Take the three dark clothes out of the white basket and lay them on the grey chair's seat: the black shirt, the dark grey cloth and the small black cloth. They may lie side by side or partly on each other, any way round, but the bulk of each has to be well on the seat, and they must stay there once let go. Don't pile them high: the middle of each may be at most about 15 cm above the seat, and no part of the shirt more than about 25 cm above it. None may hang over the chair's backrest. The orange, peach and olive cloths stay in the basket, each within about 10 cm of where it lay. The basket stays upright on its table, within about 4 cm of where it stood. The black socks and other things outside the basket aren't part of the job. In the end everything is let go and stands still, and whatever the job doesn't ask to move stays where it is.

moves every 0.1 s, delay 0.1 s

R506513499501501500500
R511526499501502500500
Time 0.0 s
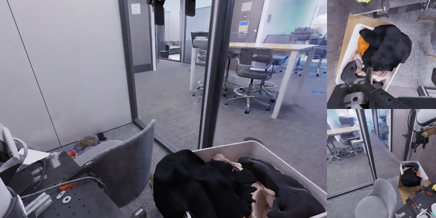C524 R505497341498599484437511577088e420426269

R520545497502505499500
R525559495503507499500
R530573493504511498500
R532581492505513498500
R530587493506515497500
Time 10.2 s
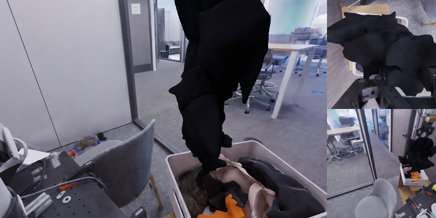C524 R524480339500600499465501594055e426425272

hold
R492500512501499500490
R483501524501498500490
R471502540501497500490
R462503553501497500490
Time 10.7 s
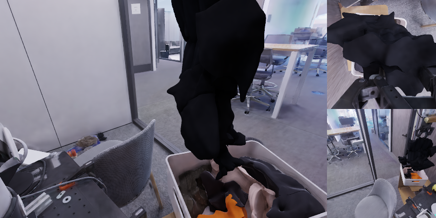C524 R519480345500600498462501593055e425425272

R453503565501495500490
R448504573502495500490
R446505578502494501490
R446506582502493501490
R449506585502492501490
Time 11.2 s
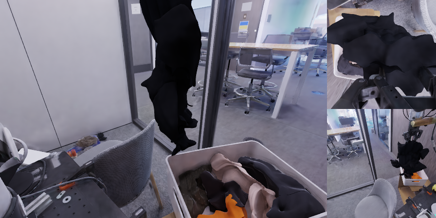C524 R497482369502600497454503589055e425425275

R450505587503492502490
R451504589503491503490
R451504590502491503490
R451507591502491503490
R450510592502491504490
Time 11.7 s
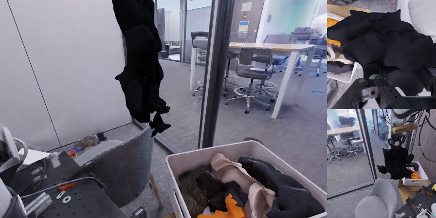C524 R477484394503600498444503583055e429425284

R449515591502490504490
R450518590501490503490
R450524588501490502490
R450528587501491502490
R449535584501492503490
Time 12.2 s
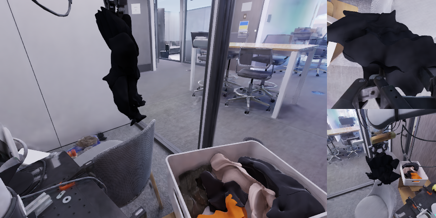C524 R451492423503600499432503573055e436429304

R449540582501492503490
R450548577501493503490
R450553574501493503490
R451560568501494504490
R452565564501495504490
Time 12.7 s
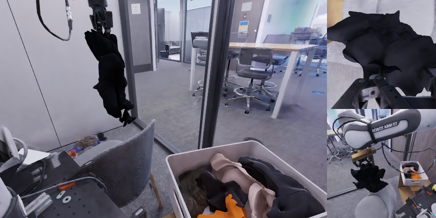C524 R431509443503600499424503565055e439438323

R454570560501498504490
R456573557501500503490
R460578553501501503490
R464582549501502503490
R473588543500502503490
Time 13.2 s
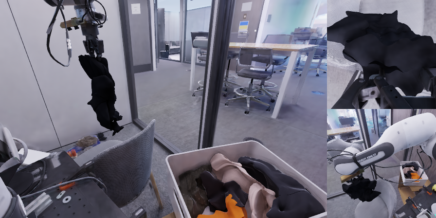C524 R410539460502600499421502562055e436454343

R480592537500502502490
R490596527501503502490
R497598519501503502490
R499599509501503502490
R499598501501503501490
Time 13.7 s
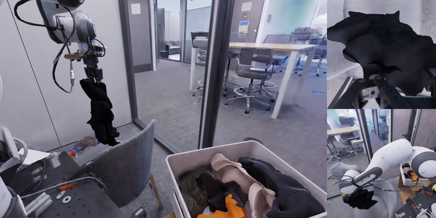C524 R404570465501600499421501562055e432469353

R494597493
R490597486
R486596479
R485595476
R485599470
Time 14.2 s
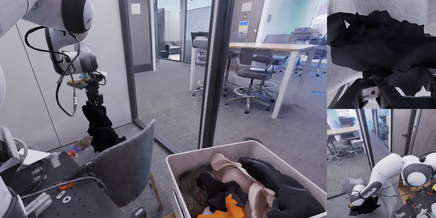C524 R398604460501600500422501562054e430483359

R485596471
R487585475
R489576479
R492564483
R494557488
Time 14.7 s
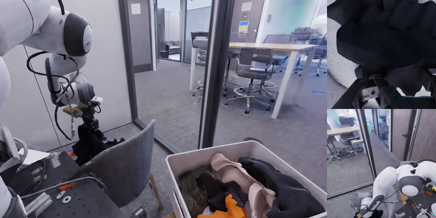C524 R390634448500600499421501562054e425496362

R497547493
R498541496
R498535495501503501534
R498531495500503501535
R501526496500503501536
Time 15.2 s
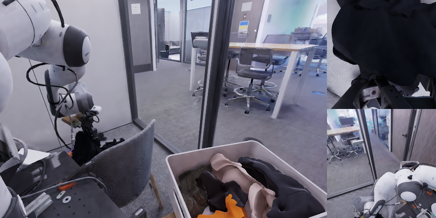C524 R388643446500600499421501562061e423503362

R504519500501503500527
R506514503501503500518
R507511503501503500508
R506510502
R503508501
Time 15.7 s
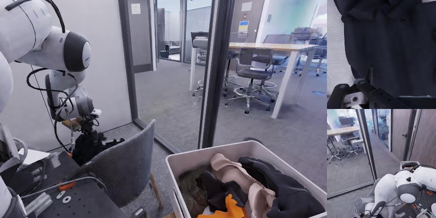C524 R389647446501600500423501563088e422506362

R501505500
hold
hold
R499498500
R499498499
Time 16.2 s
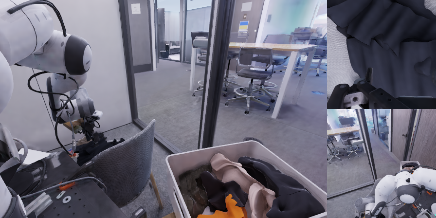C524 R389648446500600500423500564088e422508362

R499498498
R499499498
R499499498
R499499498
R499499498
R499499498
R499499498
R499499498
R499499498
R499499498
R499499498
R500499498
R500499498
R501499498
R503484498
R505469497
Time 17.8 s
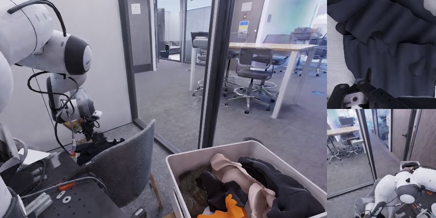C524 R388647446500600500423500564088e423504362

R508448497
R511433495
R514416492499501500500
R517406488498502500500
R521400483497506500500
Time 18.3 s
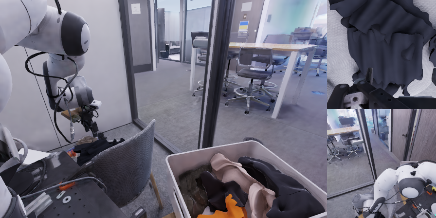C524 R390623449499600502424498565088e426486359

R523399479497508500500
R529401474497511500500
R534405470497513501500
R543412464497514501500
R550418459497515501500
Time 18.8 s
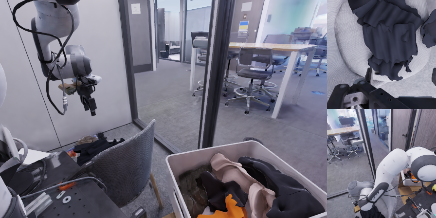C524 R401588444497600500434498575088e433460347

R559428453498517501500
R564436449498518501500
R569449444499519501496
R572458441499519501500
R574469439499519501495
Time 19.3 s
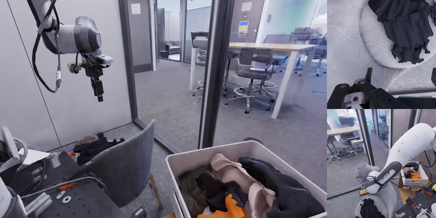C524 R426569427495600499455499589084e439441328

R575477440500519502500
R576483442501518502500
R577487445502518502500
R577489448503517501500
R577490450503517501500
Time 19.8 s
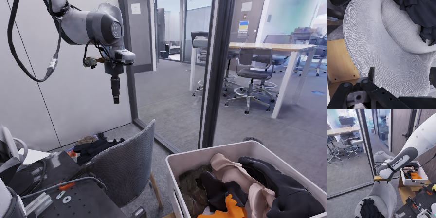C524 R456565404491600497482502598082e443432311

R576490452504517501500
R576489454504516501500
R577489455504516500500
R578489455503515500500
R578490456503515500500
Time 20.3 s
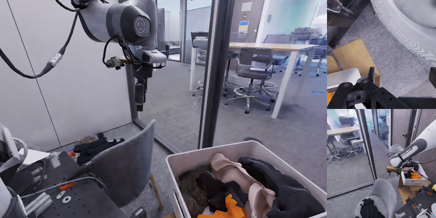C524 R482564386489599499505501600082e445429302

R578490456503514501500
R579492455502513501500
R579493455502512501500
R579497455501510501500
R580501457501509501500
